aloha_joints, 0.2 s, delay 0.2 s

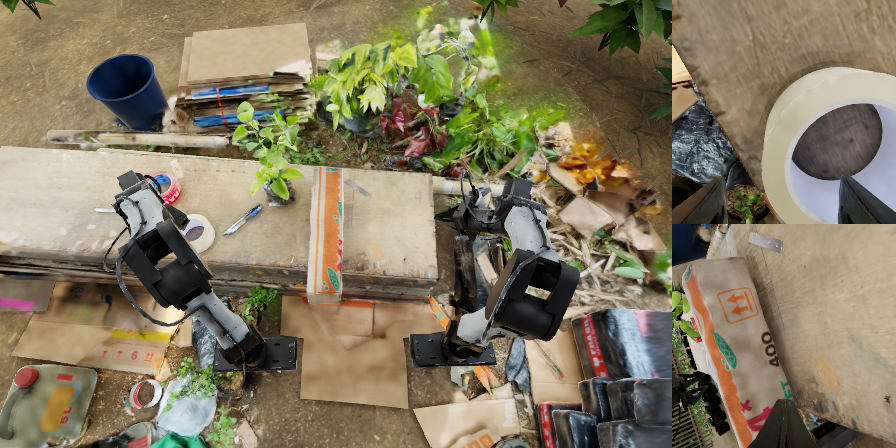R joints -23 87 56 -49 -55 15, 310 -233 151, 42 71 -56, -31 -47 -83, 0. L joints 37 108 81 -54 -2 -22, 307 487 86, 12 13 -98, 85 -52 4, 51. Camera -125 41 951, 47 0 -88, -2 -100 -1
[0.638, 1.876, 1.416, -0.939, -0.031, -0.383, 0.52, -0.405, 1.514, 0.981, -0.850, -0.962, 0.256, 0.00]

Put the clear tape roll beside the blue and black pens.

[0.638, 2.033, 1.446, -0.939, -0.032, -0.390, 0.48, -0.405, 1.514, 0.981, -0.850, -0.962, 0.256, 0.00]
